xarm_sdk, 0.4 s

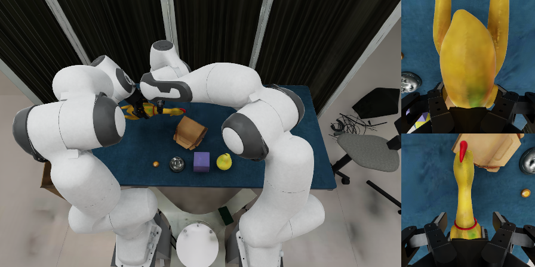R 495 195 215, -2 16 -99, -100 -5 1, 68. L 498 266 163, 2 -37 -93, 100 4 1, 56. Camera -161 -26 1090, 51 4 -86, 6 -100 -1
right.set_servo_cartesian([495.3, 194.8, 215.3, 179.1, 9.4, -87.6])
right.set_gripper_position(677)
left.set_servo_cartesian([497.6, 266.3, 162.7, 179.6, 21.9, 91.9])
left.set_gripper_position(560)

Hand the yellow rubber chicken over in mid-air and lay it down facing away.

right.set_servo_cartesian([501.4, 196.6, 214.2, 180.1, 8.3, -87.9])
left.set_servo_cartesian([498.5, 263.3, 167.8, 179.2, 22.0, 91.6])
left.set_gripper_position(165)
